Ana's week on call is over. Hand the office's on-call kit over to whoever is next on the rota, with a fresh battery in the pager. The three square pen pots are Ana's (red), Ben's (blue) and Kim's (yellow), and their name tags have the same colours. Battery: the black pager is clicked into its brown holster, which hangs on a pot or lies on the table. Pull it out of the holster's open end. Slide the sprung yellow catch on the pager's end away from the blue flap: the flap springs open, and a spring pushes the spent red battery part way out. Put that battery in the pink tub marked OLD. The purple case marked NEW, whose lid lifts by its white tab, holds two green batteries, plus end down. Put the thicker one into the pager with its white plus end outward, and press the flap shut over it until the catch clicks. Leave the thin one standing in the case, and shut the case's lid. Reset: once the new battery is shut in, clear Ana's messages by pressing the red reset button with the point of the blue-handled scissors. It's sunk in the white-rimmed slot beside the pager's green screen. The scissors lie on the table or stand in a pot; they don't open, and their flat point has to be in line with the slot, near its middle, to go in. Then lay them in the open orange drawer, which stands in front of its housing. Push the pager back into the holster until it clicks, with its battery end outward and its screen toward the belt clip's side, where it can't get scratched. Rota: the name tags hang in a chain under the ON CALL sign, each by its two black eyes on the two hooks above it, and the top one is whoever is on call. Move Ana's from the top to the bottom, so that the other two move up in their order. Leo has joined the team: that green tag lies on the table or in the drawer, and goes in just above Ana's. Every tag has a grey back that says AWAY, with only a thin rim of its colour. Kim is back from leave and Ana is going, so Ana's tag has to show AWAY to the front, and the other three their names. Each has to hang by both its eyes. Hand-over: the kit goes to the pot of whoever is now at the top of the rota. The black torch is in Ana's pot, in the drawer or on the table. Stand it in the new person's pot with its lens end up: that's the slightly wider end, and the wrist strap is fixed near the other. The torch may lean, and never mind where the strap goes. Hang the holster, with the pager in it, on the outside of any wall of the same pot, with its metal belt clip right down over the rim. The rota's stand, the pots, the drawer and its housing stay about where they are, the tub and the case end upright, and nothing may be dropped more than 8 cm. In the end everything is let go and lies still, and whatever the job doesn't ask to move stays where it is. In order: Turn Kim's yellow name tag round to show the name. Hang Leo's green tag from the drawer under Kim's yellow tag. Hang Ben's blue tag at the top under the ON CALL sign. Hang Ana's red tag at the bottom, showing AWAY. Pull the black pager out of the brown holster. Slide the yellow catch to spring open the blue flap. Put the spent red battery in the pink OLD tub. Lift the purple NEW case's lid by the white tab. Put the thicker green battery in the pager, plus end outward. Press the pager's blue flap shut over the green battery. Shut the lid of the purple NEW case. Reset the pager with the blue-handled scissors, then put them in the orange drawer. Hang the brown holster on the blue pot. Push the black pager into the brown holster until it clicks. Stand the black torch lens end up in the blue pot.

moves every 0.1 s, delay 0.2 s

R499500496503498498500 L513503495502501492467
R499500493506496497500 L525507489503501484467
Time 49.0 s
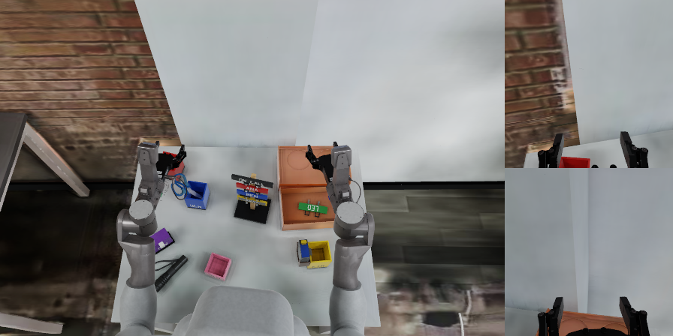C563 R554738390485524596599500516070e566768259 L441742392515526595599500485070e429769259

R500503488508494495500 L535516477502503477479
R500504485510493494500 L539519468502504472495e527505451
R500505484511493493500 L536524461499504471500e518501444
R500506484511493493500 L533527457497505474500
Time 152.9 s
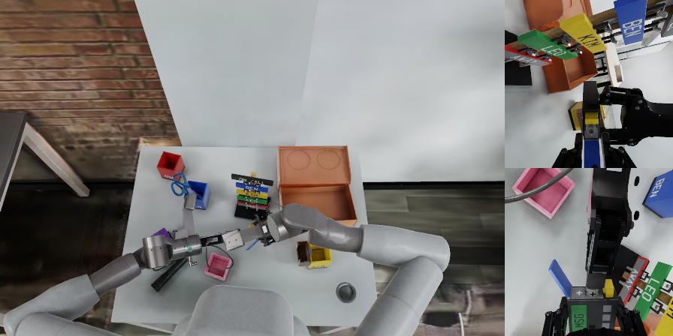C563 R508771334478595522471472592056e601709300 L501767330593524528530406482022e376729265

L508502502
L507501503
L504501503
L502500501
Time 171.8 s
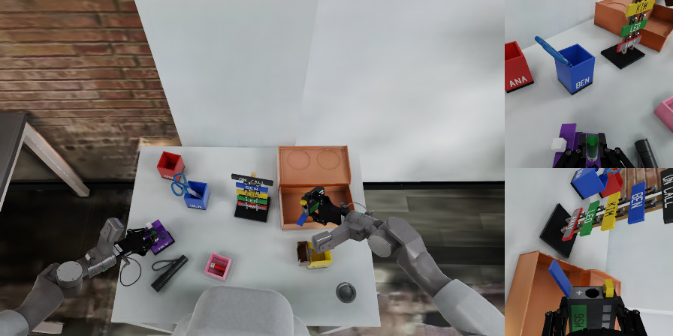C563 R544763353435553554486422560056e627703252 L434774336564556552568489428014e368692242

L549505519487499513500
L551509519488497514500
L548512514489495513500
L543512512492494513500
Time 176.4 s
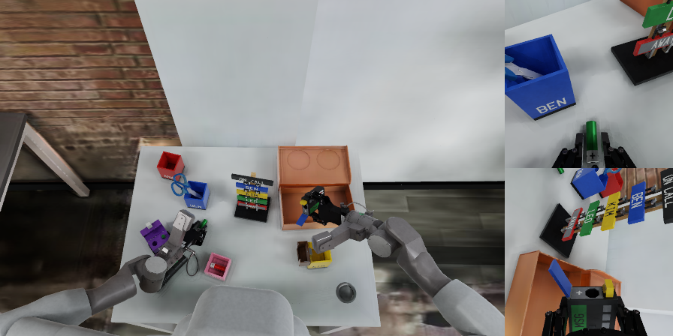C563 R544763353435553554486422560056e627703252 L461796345543555572586500449022e373724259

L495507491507500495500
L496507493503500498500
L497506497
L499502499
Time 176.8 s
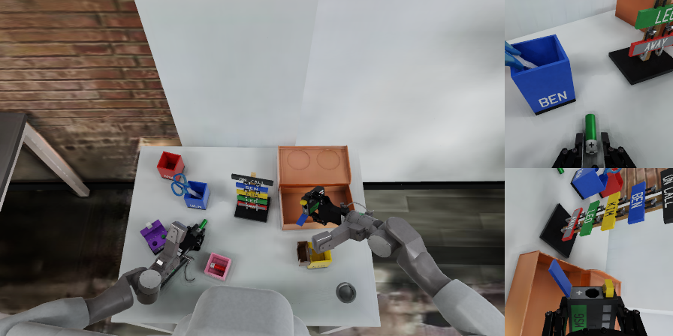C563 R544763353435553554486422560056e627703252 L460797343545546576586500449022e372724257

L499502500
L499502499
L499502499
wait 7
L500500500500500500478
L500500500500500500478
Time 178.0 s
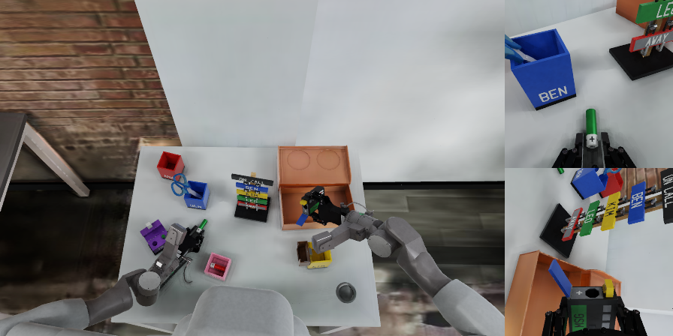C563 R544763353435553554486422560056e627703252 L460798343545547576586500449022e372724257

L500500500500500500487
L500500500500500500487
L500500500500500500487
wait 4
L500491500
L500482500
L510468508499505498490
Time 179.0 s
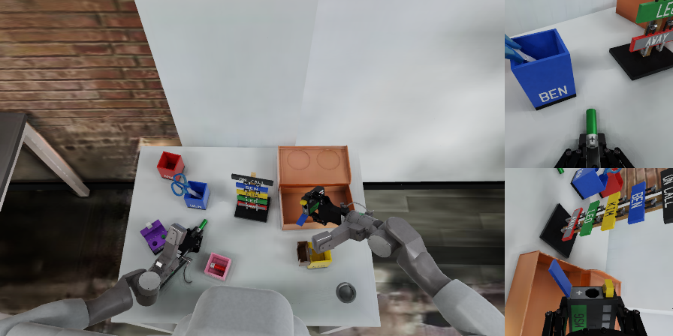C563 R544763353435553554486422560056e627703252 L459797342545547576586500449013e372722257

L519461514498509496490
L529457517497512494490
L537459515494514494490
L543461510493513495490
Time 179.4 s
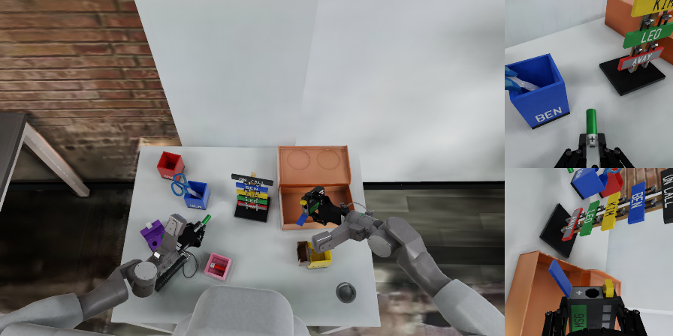C563 R544763353435553554486422560056e627703252 L466786345555549567580492440013e371719259

L547462505492512495490
L551467496491510495490
L550469494491508496490
L552472490490507497490
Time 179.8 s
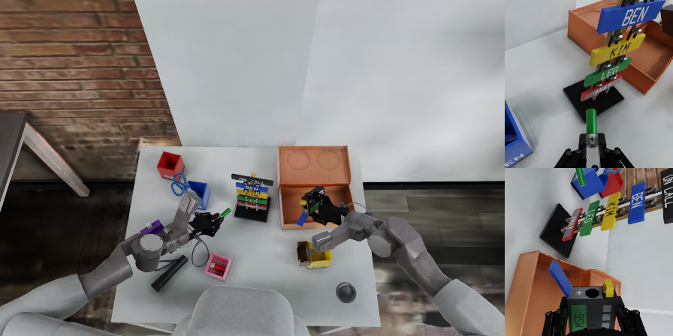C563 R544763353435553554486422560056e627703252 L483774346568554550569478431013e375722267

L552473490490505498490e529528535
L552475490489502498490e536530536
L553476490488500498490
L553478492489499499490
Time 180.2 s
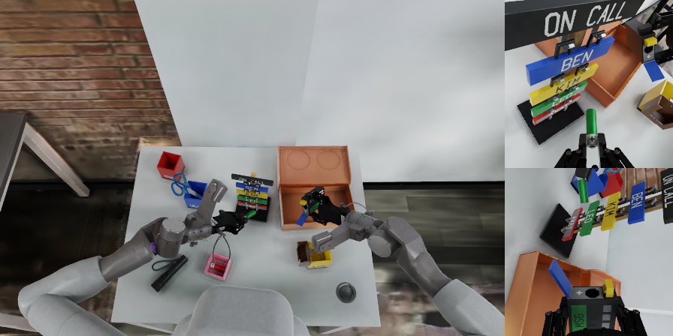C563 R544763353435553554486422560056e627703252 L503766341571560536564463433013e385730281

L554477495489497499490
L550479499489495499490
L546481503490494500490
L533486505494495500490
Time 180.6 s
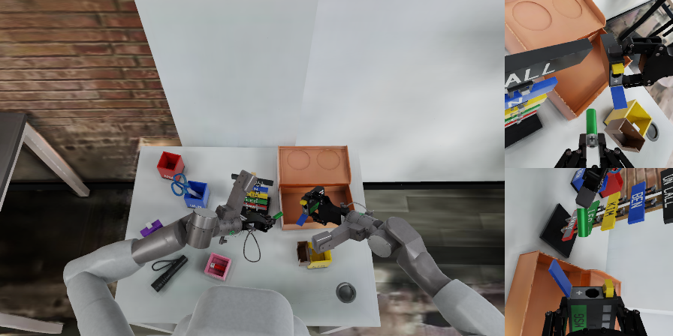C563 R544763353435553554486422560056e627703252 L523759339570566528568452445013e403736295

L522489505497497500490e527499514
L510495503
L505495501
L502497500
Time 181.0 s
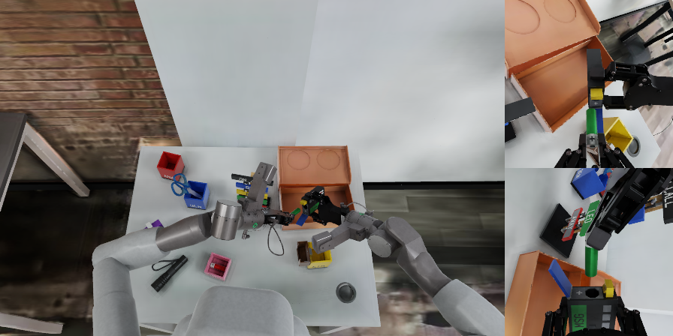C563 R544763353435553554486422560056e627703252 L532755340568569527571449452013e415736303

L502497500
L502497500
L501497500
L501497500
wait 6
L503501501
L505503502501499500490
L504503502
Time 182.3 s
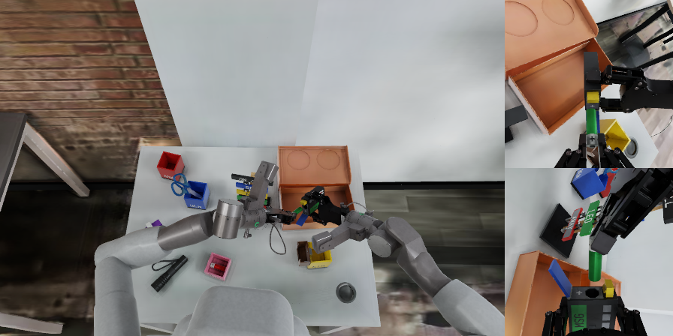C563 R544763353435553554486422560056e627703252 L533754340568568527571449452013e416736303

L505504501
L506505502501499501490
L505504502e502495504
L502503500e499494503
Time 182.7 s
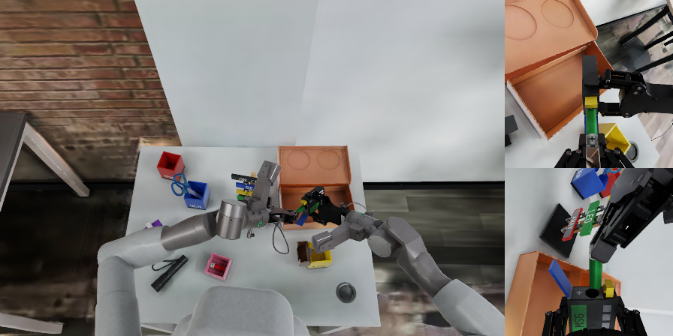C563 R544763353435553554486422560056e627703252 L535755341567568530572450452013e418736304

L499502502
L498502501
L499502501
L499501501
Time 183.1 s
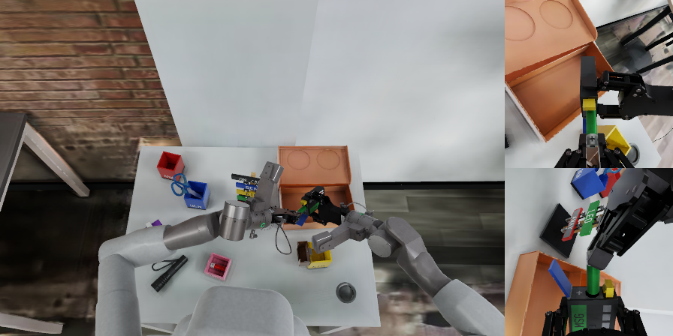C563 R544763353435553554486422560056e627703252 L535756342567568530572450452013e419735305

hold
hold
L499502501
L499502501
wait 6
L501501501499500500490
L502502503498501500490
L504502503
L505500504
L503499502
R498499499 L502498501
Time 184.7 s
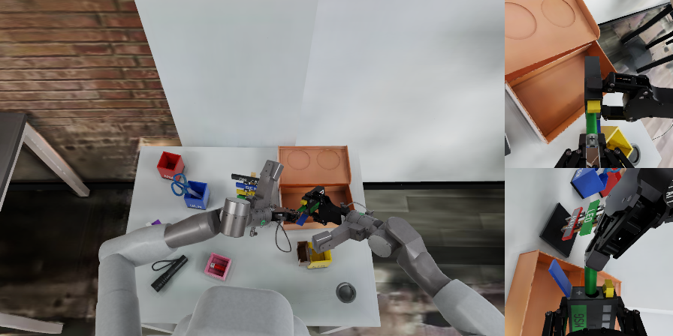C563 R544763353435553554486422561056e627703252 L536757343567569528572449453013e419735305

R497499499 L501498500
R498499499 L501498500
R498499499 L501498501
R497499499 L501498501
R497499499 L501498500
R498499499 L501498500
R498499499 L501498500
R497499499 L501498500
R497499499 L501498500
R498499499 L501498501
R498499499
R497500498
R497500498
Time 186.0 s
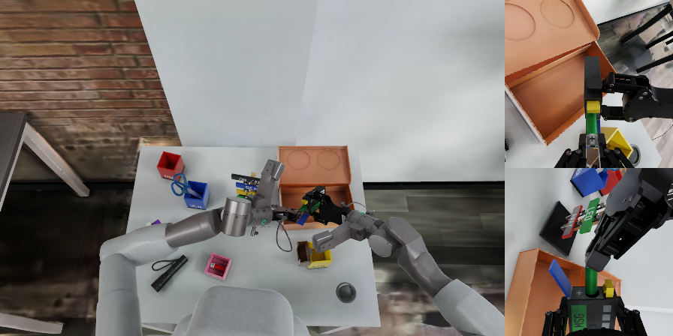C563 R545763353435553554486422560056e627703252 L536757343567569528572449452013e420735305

R498499499
R498499499 L501499500
R497500498 L501498499500501500490
R498500499 L502500500
L502502502
L502501501
hold
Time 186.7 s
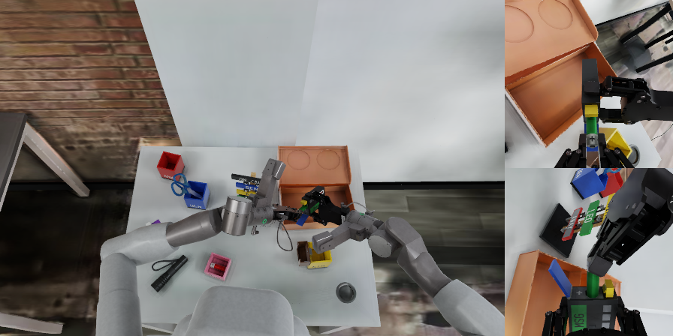C563 R544762353435553554486421560056e627703252 L537757344567569528571449452013e420735305

hold
hold
L503502502
L505503504
L506503505
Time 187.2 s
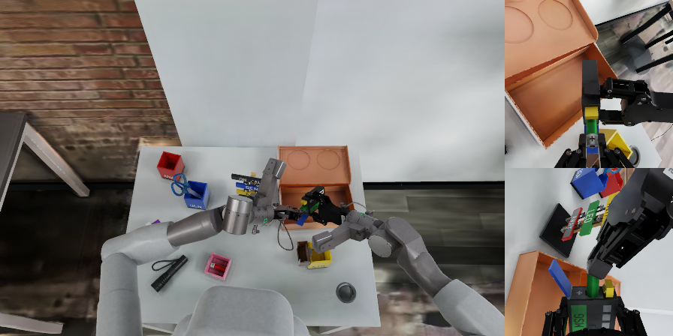C563 R544763353435553554486421560056e627703252 L538757344567569528572450452013e421735306

L503502503
L503502503
L505503504
L505503504500499501490
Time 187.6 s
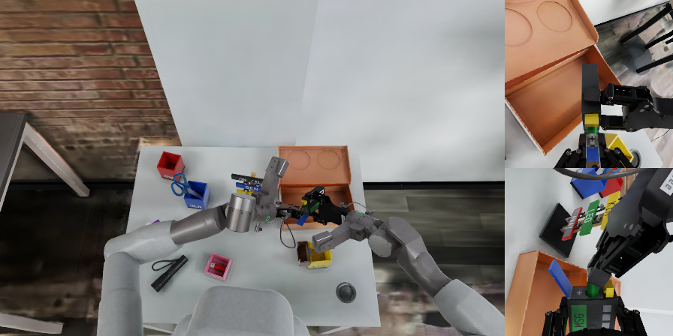C563 R544763353435553554486421560056e627703252 L540758346567569528571449452013e423735306

L504502503
L502501502
hold
hold
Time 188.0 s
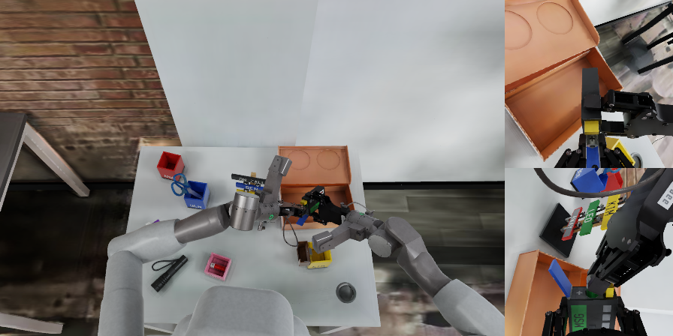C563 R544763353435553554486422560056e627703252 L541759347566569528572450452013e424734307

hold
L500500500500500500514
L500500500500500500509
L500500500500500500506
hold
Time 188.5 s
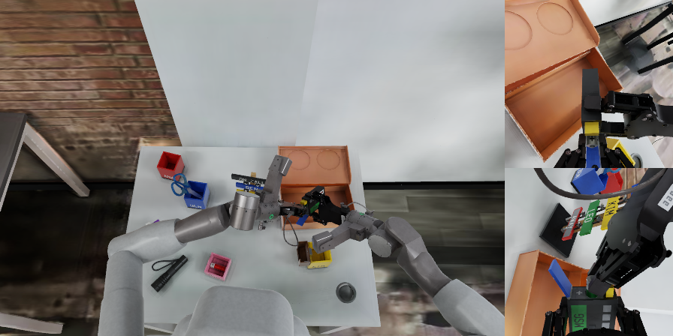C563 R544763353435553554486422561056e627703252 L541759347566569528572450452022e424734307

hold
hold
hold
hold
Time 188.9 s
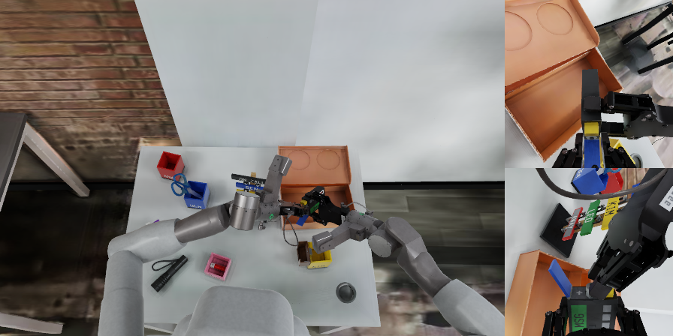C563 R544763353435553554486422561056e627703252 L541759347566569528572450452022e424734307

L494498494501499499500
L489496489502498498500
L489498489502499498500
L492500490506497496500
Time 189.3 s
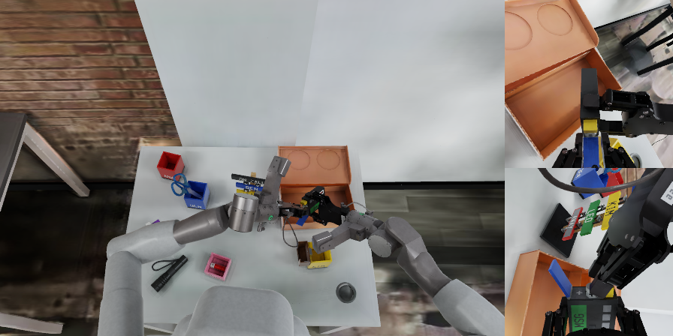C563 R544763353435553554486422561056e627703252 L539757345567568530572450452022e422736305

L493501491508494494500
L495505486507495494500
L497504491503498497500
L497504491503498498500
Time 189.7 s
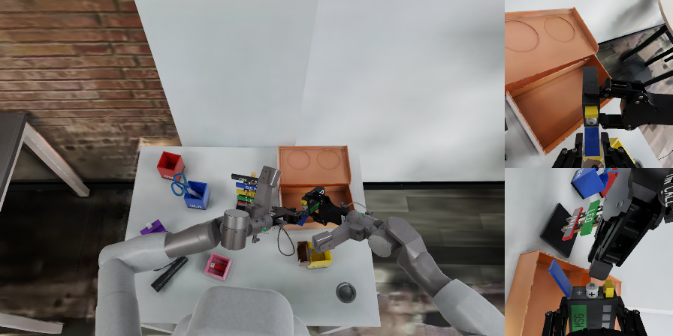C563 R544763353435553554486422561056e627703252 L537757343569559542572450452022e417740301

L496501494506496496500
L496504489505497496500
L496505490505496496500
L497504493503497497500
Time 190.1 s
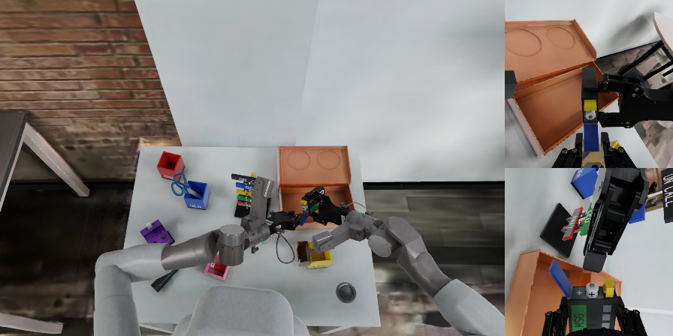C563 R544763353435553554486422561056e627703252 L535757341570552549572450451022e414743297

L499505494
L499502499
hold
hold
